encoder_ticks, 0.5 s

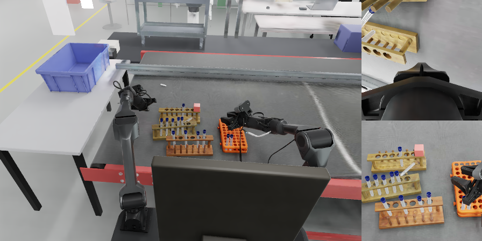R joints 10 83 -46 -71 -35 54, 378 -105 202, 66 69 -30, -73 69 0, 31. L joints 10 126 -114 -29 55 16, 560 295 123, 52 -32 -79, 5 94 -35, 0. Camera -548 135 927, 78 -2 -63, -2 -100 0
2166,2996,1520,1236,1645,2667,31,2160,3479,757,1723,2673,2233,0

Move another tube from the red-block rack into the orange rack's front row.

2166,2996,1520,1236,1645,2667,32,2136,3512,734,1599,2752,2339,0
